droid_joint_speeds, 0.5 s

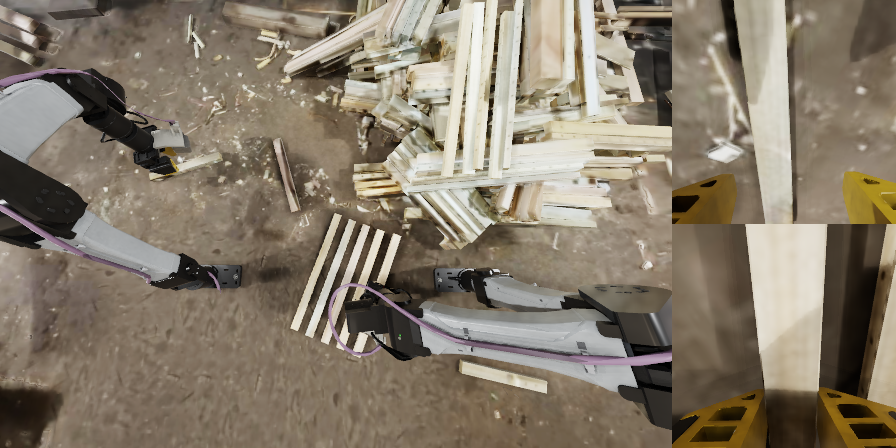R joints 98 99 59 -51 0 -61, -41 -120 23, 0 -2 -100, 35 94 -2, 23. L joints 18 115 91 -68 0 88, 351 514 66, -5 -1 -100, -94 -33 5, 53. Camera 72 1 606, 16 1 -99, 1 -100 -1

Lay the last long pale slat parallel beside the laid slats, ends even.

[-0.01, 0.00, 0.00, 0.00, 0.00, -0.01, 0.90, 0.00, 0.05, -0.13, 0.17, 0.00, 0.01, 0.44]
